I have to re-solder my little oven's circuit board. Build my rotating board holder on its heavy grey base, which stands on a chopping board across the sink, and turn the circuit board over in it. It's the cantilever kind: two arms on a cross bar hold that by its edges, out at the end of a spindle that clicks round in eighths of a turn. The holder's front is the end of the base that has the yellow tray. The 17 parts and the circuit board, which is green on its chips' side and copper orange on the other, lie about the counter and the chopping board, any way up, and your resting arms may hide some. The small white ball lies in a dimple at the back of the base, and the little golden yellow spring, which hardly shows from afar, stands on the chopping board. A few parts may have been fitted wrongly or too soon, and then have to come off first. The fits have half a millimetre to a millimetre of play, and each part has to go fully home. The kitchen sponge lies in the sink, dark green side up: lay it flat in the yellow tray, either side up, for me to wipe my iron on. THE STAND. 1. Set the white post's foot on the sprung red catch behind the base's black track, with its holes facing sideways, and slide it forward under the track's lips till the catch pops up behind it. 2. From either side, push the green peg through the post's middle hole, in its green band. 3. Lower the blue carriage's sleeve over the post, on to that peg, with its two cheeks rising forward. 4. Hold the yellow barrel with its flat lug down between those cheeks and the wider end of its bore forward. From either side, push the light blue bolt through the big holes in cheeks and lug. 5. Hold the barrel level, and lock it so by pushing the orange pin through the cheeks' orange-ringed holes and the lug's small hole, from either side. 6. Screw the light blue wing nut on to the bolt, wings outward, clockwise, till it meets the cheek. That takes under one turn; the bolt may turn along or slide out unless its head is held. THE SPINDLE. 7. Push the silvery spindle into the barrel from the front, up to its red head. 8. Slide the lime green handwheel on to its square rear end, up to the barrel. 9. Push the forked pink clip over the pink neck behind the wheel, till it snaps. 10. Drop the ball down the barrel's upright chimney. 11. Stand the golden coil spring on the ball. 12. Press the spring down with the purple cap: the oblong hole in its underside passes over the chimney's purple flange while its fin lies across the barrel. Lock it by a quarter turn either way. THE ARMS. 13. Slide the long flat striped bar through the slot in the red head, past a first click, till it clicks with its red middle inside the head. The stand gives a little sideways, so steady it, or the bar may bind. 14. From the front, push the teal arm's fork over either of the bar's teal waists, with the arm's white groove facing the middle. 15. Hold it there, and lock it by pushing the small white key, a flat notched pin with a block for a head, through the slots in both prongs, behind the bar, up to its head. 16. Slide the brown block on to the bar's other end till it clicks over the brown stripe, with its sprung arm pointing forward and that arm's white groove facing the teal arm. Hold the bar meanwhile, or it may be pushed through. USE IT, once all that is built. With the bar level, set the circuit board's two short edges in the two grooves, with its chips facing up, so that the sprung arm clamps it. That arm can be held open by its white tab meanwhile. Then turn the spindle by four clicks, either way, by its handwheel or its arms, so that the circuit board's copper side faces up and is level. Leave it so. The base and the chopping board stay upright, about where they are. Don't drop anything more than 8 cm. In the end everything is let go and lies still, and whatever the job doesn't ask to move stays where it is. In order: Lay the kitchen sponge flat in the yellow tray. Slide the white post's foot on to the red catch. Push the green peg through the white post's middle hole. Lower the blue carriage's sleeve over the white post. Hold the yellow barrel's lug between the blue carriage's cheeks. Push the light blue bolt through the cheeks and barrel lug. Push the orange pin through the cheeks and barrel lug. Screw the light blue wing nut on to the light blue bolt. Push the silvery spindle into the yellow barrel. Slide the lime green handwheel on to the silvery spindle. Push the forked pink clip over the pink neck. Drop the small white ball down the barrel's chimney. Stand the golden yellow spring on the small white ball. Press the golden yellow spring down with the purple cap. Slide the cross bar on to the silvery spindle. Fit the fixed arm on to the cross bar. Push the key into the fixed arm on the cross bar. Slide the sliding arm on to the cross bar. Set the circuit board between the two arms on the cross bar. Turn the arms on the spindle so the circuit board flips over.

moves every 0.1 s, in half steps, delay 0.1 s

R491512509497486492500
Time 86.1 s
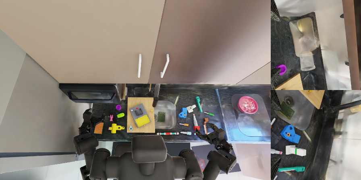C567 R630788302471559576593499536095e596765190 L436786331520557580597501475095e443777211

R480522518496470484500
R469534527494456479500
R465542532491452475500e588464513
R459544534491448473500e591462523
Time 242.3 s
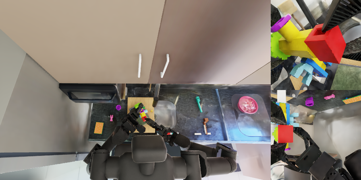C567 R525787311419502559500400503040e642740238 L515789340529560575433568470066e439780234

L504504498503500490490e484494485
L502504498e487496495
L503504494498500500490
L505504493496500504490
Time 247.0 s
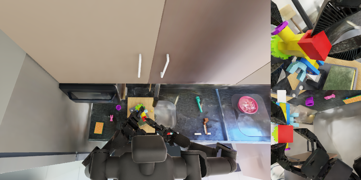C567 R525787311419502559500400503040e642740238 L516786332530559575434570471077e437779229

L480460460502496498500
L477470468503494494500
L476494476503490486500
L471508489504486480500
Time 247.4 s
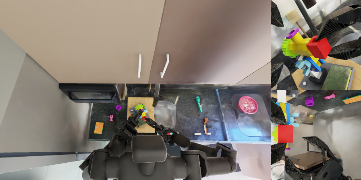C567 R525787311419502559500400503040e642740238 L511778325530555578440574471077e433776220

L469522489504484478494
L467524489504484478495
L461534488503480472492
L453538489505476465494
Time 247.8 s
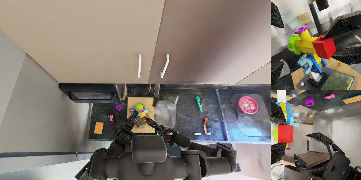C567 R525787311419502559500400503040e642740238 L506780324531547583456584469073e431771208

L444550480502474460492
L437552478503472453494
L433556477503472451492
L431558475501474452494
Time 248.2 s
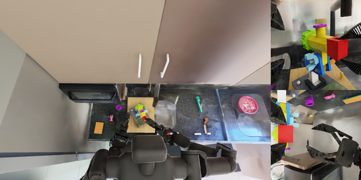C567 R525787311419502559500400503040e642740238 L494787321527530591498595469064e429761192

L429558475499474452492
L427556475499476452494
L427558473495478452491
L425562471491480453493
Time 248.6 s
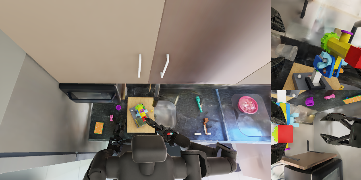C567 R525787311419502559500400503040e642740238 L481798316521522595539588472055e427753186

L427564471487480451490
L425566469483480451493
L431566471477480454490
L435566472472478459493e495482490
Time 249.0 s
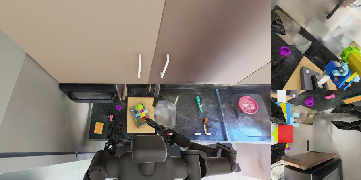C567 R525787311419502559500400503040e642740238 L467811310516527595572563470045e425749182

L446560479470476461489e507490487
L456556482468476463492
L461550490468470463494
L468542497468466465500
